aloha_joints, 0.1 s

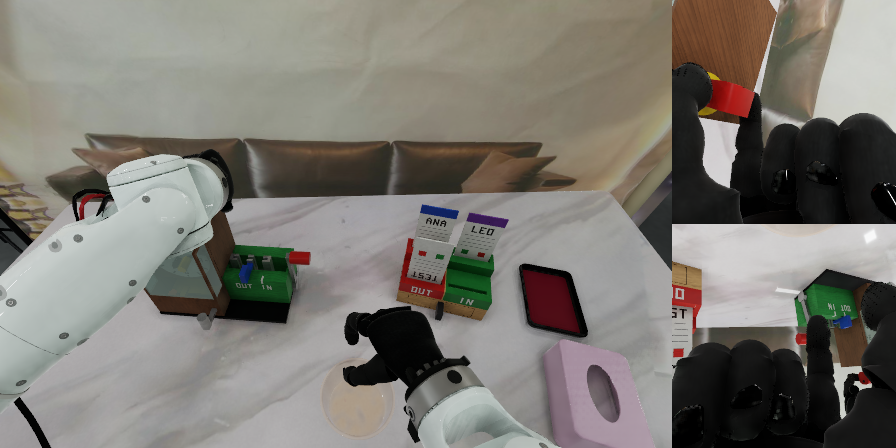R joints -78 -43 29 -122 -44 44 -2, 368 -36 160, 7 70 -71, -100 9 0, 31, tips -8 -137 186, 1 -176 180, -8 -135 90, 7 -131 85, 13 -128 73. L joints 50 -61 -47 -90 104 -23 -49, 596 239 242, 6 62 -78, 100 -9 1, 30, tips -27 139 182, -23 174 173, -19 137 89, -7 134 77, 6 123 69. Camera 169 -13 617, 71 0 -70, -1 -100 -1
[0.873, -1.063, -0.818, -1.570, 1.814, -0.407, -0.860, 0.31, -0.027, 0.139, 0.182, -0.023, 0.174, 0.173, -0.019, 0.137, 0.089, -0.007, 0.134, 0.077, 0.006, 0.123, 0.069, -1.366, -0.743, 0.506, -2.136, -0.761, 0.761, -0.040, 0.34, -0.008, -0.137, 0.186, 0.001, -0.176, 0.180, -0.008, -0.135, 0.090, 0.007, -0.131, 0.085, 0.013, -0.128, 0.073]

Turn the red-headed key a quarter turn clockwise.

[0.833, -1.097, -0.698, -1.531, 1.946, -0.447, -0.919, 0.35, -0.027, 0.139, 0.182, -0.023, 0.174, 0.173, -0.019, 0.137, 0.089, -0.007, 0.134, 0.077, 0.006, 0.123, 0.069, -1.366, -0.743, 0.506, -2.136, -0.761, 0.761, -0.040, 0.37, -0.008, -0.137, 0.185, 0.002, -0.176, 0.180, -0.008, -0.135, 0.090, 0.007, -0.131, 0.085, 0.013, -0.128, 0.073]
